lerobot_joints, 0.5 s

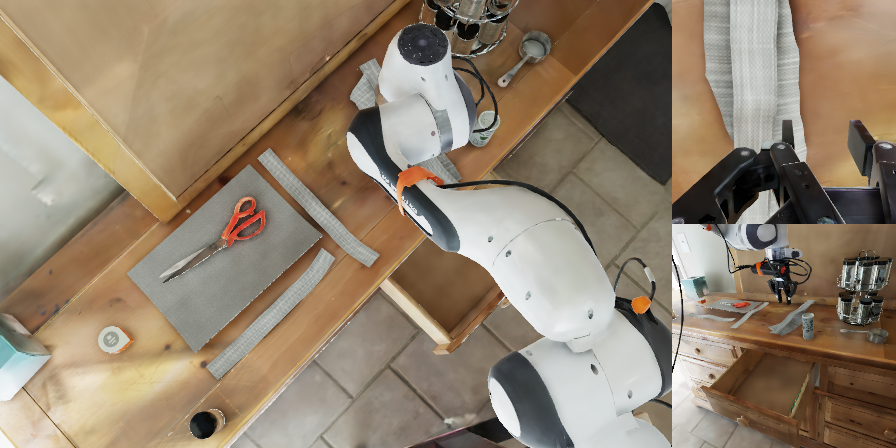R joints 1 40 3 -77 -1 121 -12, 753 40 82, 8 4 -100, -27 96 2, 41. Camera 356 275 1160, 23 -8 -97, -31 -95 0
{"j1.pos": 0.5, "j2.pos": 39.7, "j3.pos": 2.8, "j4.pos": -77.4, "j5.pos": -0.9, "j6.pos": 121.0, "j7.pos": -12.1, "grip.pos": 47}

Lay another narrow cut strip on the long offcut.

{"j1.pos": 11.2, "j2.pos": 34.4, "j3.pos": 5.8, "j4.pos": -87.1, "j5.pos": -4.8, "j6.pos": 121.8, "j7.pos": -5.6, "grip.pos": 48}
